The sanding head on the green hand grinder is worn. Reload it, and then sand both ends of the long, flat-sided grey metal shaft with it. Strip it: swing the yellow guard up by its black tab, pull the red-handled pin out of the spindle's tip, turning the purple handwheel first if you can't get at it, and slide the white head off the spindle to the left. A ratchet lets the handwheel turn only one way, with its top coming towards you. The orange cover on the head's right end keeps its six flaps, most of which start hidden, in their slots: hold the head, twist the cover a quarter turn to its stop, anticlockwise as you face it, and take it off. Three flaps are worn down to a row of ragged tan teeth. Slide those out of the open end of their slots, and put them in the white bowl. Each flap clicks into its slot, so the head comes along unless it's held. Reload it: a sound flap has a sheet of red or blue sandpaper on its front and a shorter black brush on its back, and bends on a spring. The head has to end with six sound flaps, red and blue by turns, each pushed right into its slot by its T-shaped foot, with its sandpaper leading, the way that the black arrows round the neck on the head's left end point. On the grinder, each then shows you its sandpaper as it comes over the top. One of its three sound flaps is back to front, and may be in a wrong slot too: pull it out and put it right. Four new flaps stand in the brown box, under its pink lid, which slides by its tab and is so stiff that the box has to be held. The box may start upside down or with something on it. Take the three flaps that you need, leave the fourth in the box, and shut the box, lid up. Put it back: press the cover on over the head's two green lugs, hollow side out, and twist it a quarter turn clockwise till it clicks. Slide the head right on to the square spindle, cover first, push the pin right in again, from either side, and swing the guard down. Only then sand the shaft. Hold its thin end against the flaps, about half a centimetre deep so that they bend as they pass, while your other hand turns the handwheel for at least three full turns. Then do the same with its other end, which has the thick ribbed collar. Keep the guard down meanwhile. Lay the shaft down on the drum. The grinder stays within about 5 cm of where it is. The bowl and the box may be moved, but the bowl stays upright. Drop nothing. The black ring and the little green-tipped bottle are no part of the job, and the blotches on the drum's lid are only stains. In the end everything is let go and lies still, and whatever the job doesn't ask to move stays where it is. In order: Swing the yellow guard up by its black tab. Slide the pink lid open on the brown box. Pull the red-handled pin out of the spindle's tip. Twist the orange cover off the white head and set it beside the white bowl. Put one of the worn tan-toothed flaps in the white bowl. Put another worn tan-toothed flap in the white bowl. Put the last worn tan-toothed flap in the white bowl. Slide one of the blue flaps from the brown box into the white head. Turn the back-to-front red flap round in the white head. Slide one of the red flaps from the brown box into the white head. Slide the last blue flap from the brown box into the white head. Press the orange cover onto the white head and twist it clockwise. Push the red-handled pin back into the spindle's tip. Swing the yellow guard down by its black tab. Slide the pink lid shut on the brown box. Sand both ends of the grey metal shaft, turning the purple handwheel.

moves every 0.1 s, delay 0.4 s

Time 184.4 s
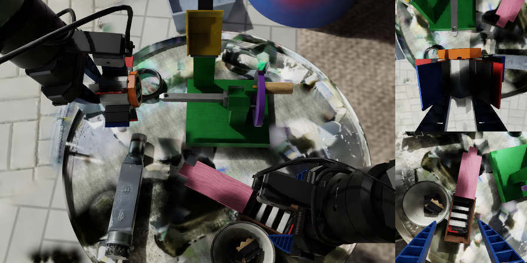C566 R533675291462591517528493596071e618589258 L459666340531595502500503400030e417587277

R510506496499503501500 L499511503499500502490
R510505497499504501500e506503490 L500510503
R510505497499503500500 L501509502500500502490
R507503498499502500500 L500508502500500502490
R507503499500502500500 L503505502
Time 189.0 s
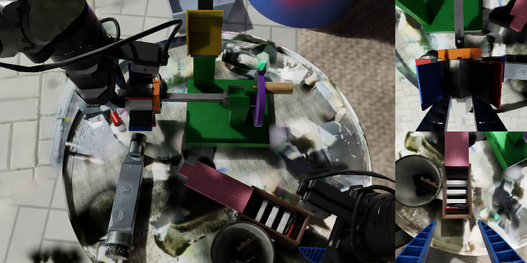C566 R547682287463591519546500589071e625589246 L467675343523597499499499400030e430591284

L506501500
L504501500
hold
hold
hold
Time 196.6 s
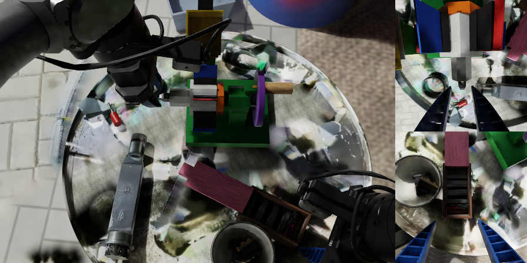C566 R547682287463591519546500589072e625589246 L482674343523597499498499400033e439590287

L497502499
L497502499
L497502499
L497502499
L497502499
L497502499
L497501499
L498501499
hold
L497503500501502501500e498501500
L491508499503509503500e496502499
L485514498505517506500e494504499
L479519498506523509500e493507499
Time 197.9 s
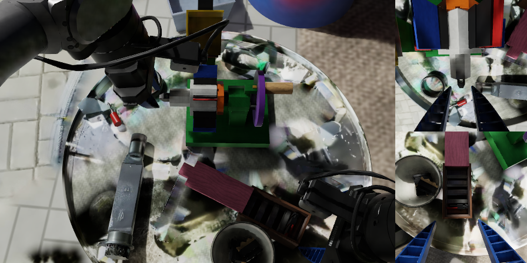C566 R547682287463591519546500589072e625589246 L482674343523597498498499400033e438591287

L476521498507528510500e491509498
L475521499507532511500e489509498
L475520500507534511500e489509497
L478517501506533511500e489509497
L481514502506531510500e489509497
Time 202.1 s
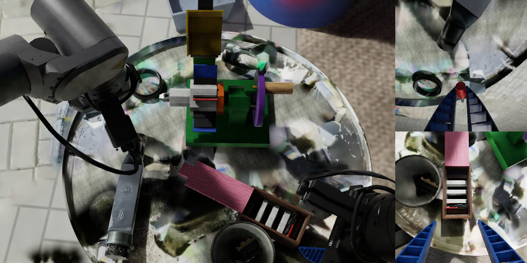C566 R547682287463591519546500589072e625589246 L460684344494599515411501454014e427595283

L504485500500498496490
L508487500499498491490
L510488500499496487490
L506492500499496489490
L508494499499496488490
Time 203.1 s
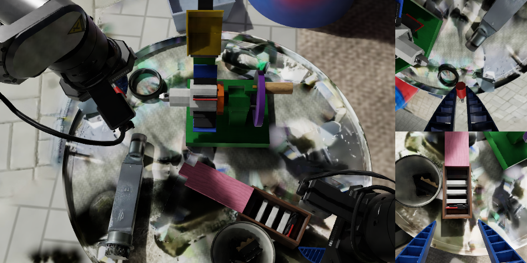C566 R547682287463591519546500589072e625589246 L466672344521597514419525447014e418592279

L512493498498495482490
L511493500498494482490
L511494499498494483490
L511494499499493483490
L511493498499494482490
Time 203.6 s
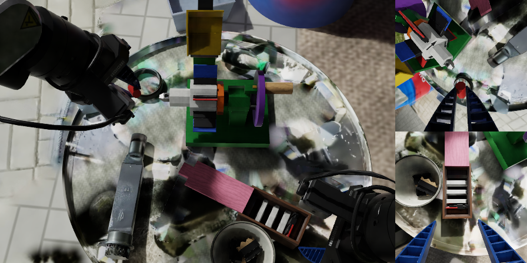C566 R547682287463591519546500589072e625589246 L474668344549586516437548439014e411597274

L511493498498494482490
L511493499498494482490
L512494498498494483490
L513494498498494482490
L513493498498495482490
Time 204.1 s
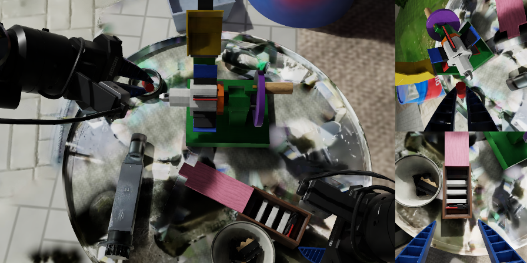C566 R547682287463591519546500589072e625589246 L480663344572566521463563432014e405604269

L510495498498495485490
L508496499498496488490
L504498499478490487490
L501500500458483484490
L499501501453482485490
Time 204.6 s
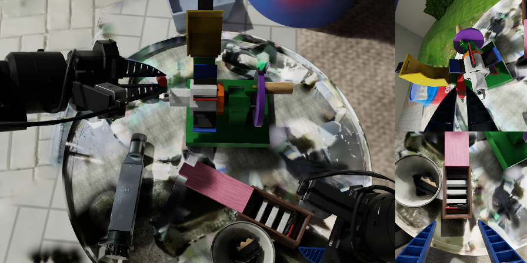C566 R547682287463591519546500589072e625589246 L486659343587541528491569428014e402614264

L500501500452483485490
L500500501474490492490
L499501501495498499490
hold
hold
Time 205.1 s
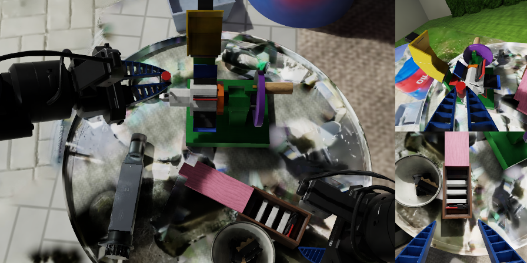C566 R547682287463591519546500589072e625589246 L488658343589533530527513405014e402615263

hold
hold
L500501500
L499503500
L498504500
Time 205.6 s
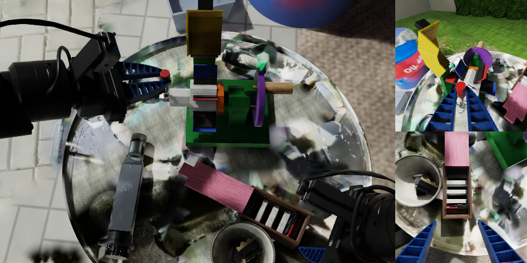C566 R547682287463591519546500589072e625589246 L488658343589534530532499405014e402613264

L498505500
L499506500
L500507500
L499505500
L499504500
L499504500
L500505500
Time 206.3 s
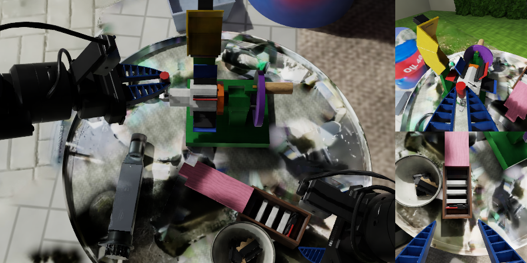C566 R547682287463591519545500589072e625589246 L488661343589534530532499405014e403614264

L500505500
L500505500
L499505500
L500504500
L500504500
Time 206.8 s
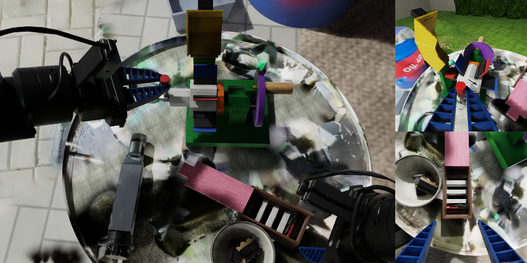C566 R547682287463591519545500589072e625589246 L488663343589534530532499405014e403616265

L500505499
L500506499
L500504500
L500503500
L500504500
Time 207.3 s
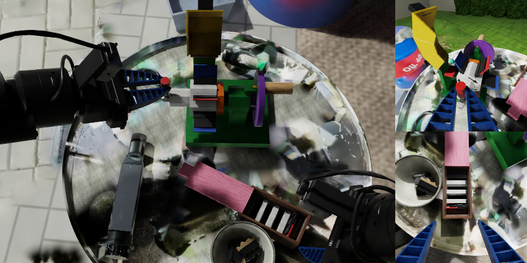C566 R547682287463591519545500589072e625589246 L488665343589534530532499405014e404617265

L500505500
L500504500
L500502500
hold
hold
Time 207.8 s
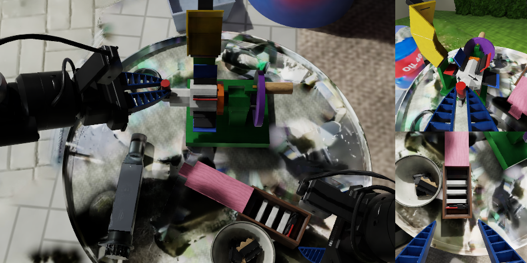C566 R547682287463591519545500589072e625589246 L488667343589534530532499405014e404618265

hold
L500501500500500501515
L500501500500500501515
L500500499500500500512
hold
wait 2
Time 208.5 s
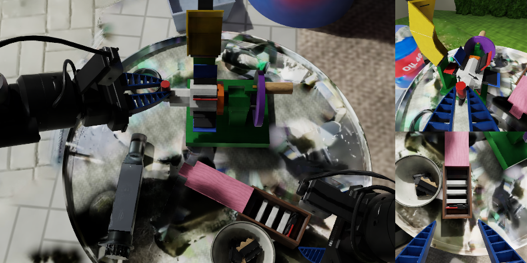C566 R547682287463591519545500589072e625589246 L487668343589534530532499405021e405618265

hold
L498493500
L498488500
L498484500500500501500
L499485500
L500486501499499503500
L501487501498499506500
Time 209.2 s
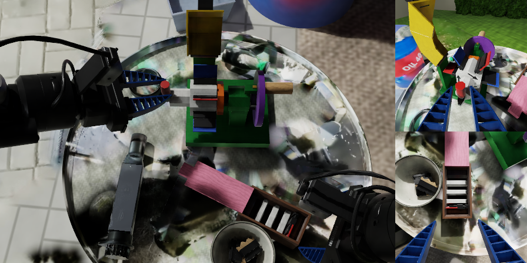C566 R547682287463591519545500589072e625589246 L487666343589534530532499405028e404617264

L501484502498499507500
L501487502499499505500
L501488502499499507500
L502489503496498510500
L503484505497498511500
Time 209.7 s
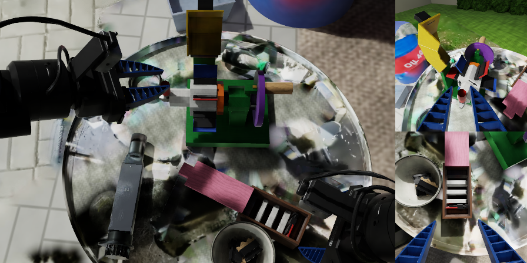C566 R547682287463591519545500589072e625589246 L487659343587540530534498406028e402609265

L502488503499499508500
L502489503498499508500
L502489503496497510500
L504483504497498511500
L502489503499499508500
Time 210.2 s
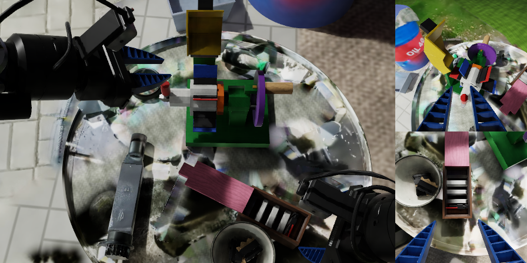C566 R547682287463591519546500589072e625589246 L487653345579553531538498408028e403596267

L502489504499498507500
L502490504496496509500
L505485505496496510500
L503488505498497507500
L503489506499495506500
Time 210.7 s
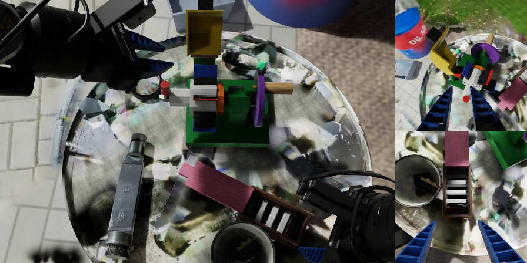C566 R547682287463591519546500589072e625589246 L488648346568567531543498410028e407585270

L503490507497491507500
L506487508497491508500
L507488509498489507512
L508490510498486505512
L506493507499490503506
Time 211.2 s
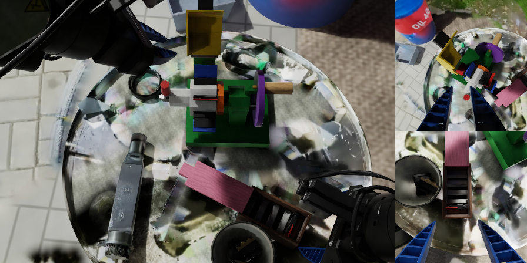C566 R547682287463591519546500589072e625589246 L489643348555577531552498414028e414577273

L506494508500489502500e510499505
L507494510499483502500e513501506
L509496505499490501500
L508495506500490501500
L506494510500485501500
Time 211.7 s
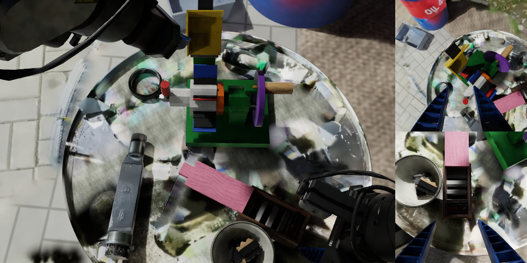C566 R547682287463591519546500589072e625589246 L493639352541583538569499428039e424569275

L506495507500490501500e512502506
L504496507500490501500e510506506
L506497507499488500500
L509496506499489501500
L504495505500493501500
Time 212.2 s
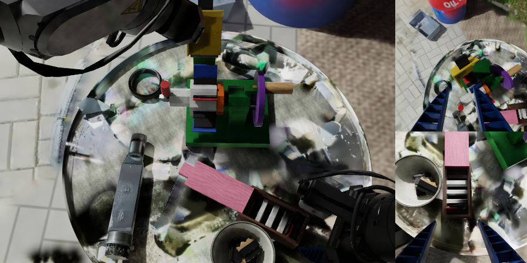C566 R547682287463591519546500589072e625589246 L496637356530584545585499447039e431567278

L503496504500494501500e508504504
L502497506500491501500e510506505
L506498505500491500500
L505498504500492500500
L503496504500494500500
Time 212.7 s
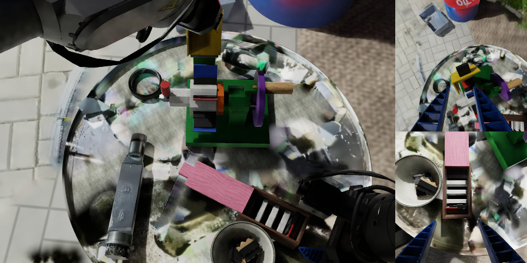C566 R547682287463591519546500589072e625589246 L499635358521585548593499462039e438568280

L502496504500495501500
L502497504500494501500
L503497504500494500500e510506504
L502497504500494500500e509508504
L504499503499494500500
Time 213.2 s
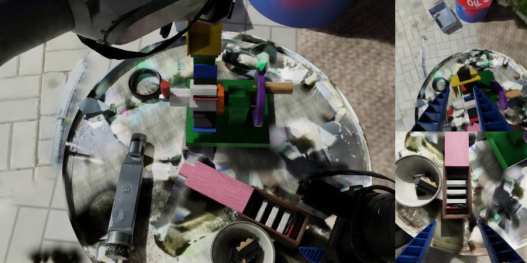C566 R547682287463591519546500589072e625589246 L501634360514586549597499475039e444570282

L504499503499494500500
L503498503500495500500
L502496503500495501500
L502497504500494501500
L503497504500494500500
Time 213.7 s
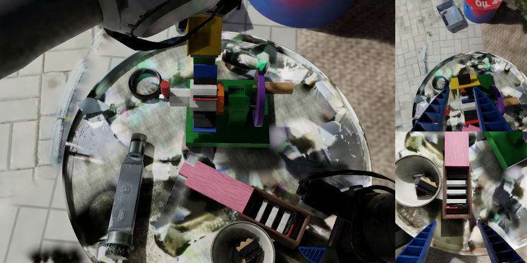C566 R547682287463591519546500589072e625589246 L502634362508586550599499486039e449571283

L502497503500494500500
L502497503500496500500
L501498502
hold
hold
